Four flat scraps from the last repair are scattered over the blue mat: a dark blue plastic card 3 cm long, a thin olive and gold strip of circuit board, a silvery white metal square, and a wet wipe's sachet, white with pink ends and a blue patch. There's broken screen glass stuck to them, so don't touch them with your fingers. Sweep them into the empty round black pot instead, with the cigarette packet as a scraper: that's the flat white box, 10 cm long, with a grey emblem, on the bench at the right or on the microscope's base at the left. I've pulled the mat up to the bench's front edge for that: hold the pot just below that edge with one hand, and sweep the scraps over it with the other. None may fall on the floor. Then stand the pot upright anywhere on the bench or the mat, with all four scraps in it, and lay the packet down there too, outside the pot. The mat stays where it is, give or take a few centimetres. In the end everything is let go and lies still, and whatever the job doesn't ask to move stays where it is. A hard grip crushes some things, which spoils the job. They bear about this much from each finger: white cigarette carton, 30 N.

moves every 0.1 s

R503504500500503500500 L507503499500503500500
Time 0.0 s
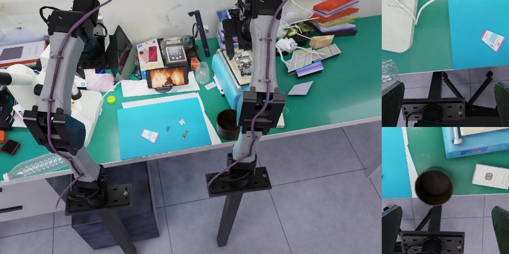C556 R543680442492587548599501515087 L435683426495590543600502507087

R505508499500506500500 L514506499500506500500
R509515498500512500500 L527512497501511500495
R514517497501518500500 L536515495502515500495
R515510497503518499500 L532510495504514500500
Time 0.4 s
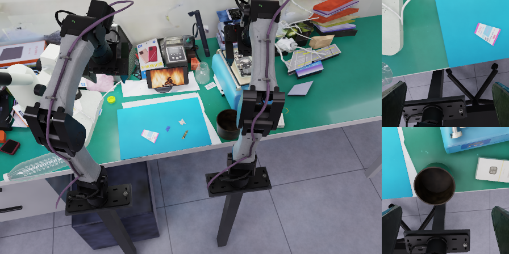C556 R544687441494589544600503508087 L442689425498592540600503497083

R517509498505520499500 L533506496506514499500
R518510499505521499500 L534505496507514498500
R517511498504520499500 L532506496506513499500
R518512499504521499500 L533508496506514499493
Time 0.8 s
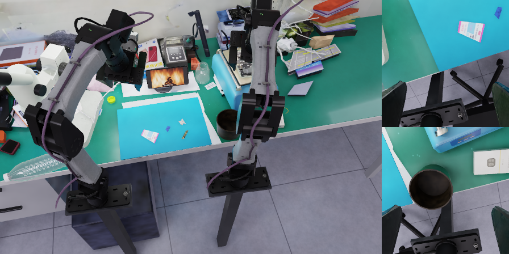C556 R548693440503590544599502489087 L454694423506591541598503480081

R518513500504522499500 L535509497506515498493
R517511499504521499500 L532507497506514498500
R518511499504521499500 L534506497506515498500
R519513499505522499500 L536507498506516498500
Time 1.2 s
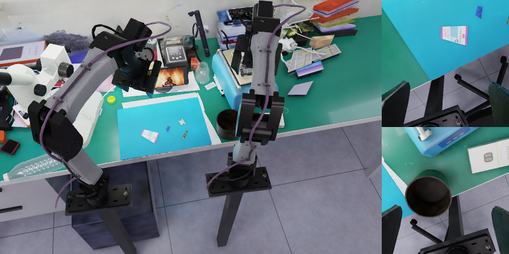C556 R553700440511590542596502472087 L465699421513590541594503466076

R518512498504520498500 L533507497506515498500
R518512498504521498500 L535509497505516498493
R518512499504522498500 L537511498505517498493
R518511498504521498500 L535511498504516498500
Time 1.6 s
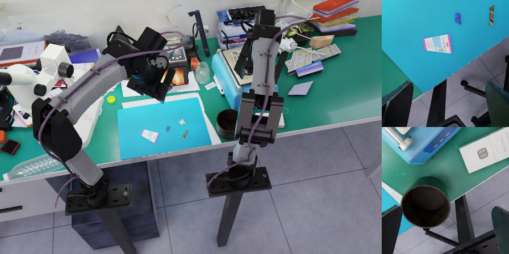C556 R557706439518590539589501455087 L476703419520588542587504451070

R518513497504522498500 L538514498503516499500
R519513498504522498500 L541517499502517499500
R518512497504521498500 L539517498501517499500
R519512498504521498500 L540518497501518498493
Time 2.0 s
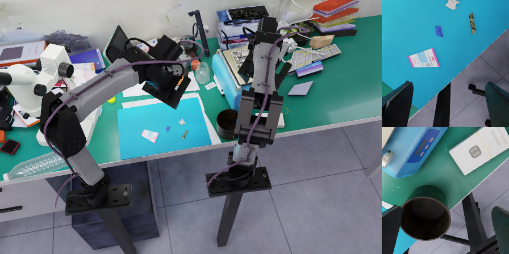C556 R561712438525590535580501440087 L486708418526588541579505439068

R519514498504522498500 L542518496501519497493
R518513497503521498500 L540516495501517497500
R519515497502522498495 L542517494501518497500
R519517497502522498495 L543517494501519497500
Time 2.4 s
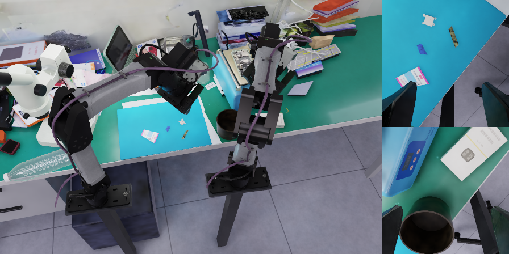C556 R564717437530590531569502428086 L496712417532587537570505429063

R518517497501521498500 L540516494501518498500
R519521496500521499500 L542517494501519498493
R520522497500522499500 L544517494501520497493
R519520496500521499500 L541513495501518496500
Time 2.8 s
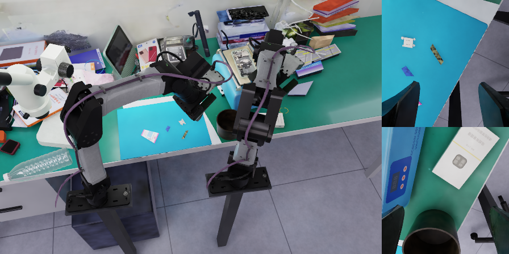C556 R569723436535590526555503416083 L506719415537587532557505418057

R518521496500521499500 L545511495502519495500
R518521496500522498500 L548508496502520495500
R518520496500520498500 L546505496502519494500
R518522495499521498500 L548507496502519494493
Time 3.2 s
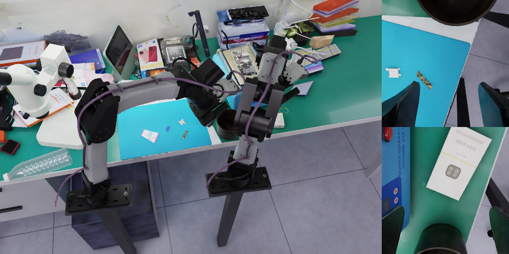C556 R573730435538591518537503407083 L518726414543587525542505409055

R519522495500522499500 L548508494502520494493
R518520494499520499500 L546506495502519495500
R517519494499519498500 L543506494501518495500
R515517494499517498500 L537504494501516495500
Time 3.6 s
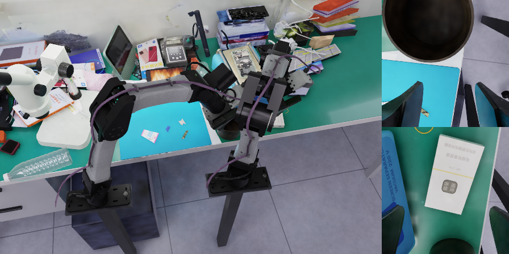C556 R577736435540591511521503402083 L529731413547586519528506404050

R513515494499516498500 L534503494501515495500
R512514493498514498500 L530503494500513495500
R510511493498512498500 L527502494500512496500
R508509492498509498500 L523500495500510496500
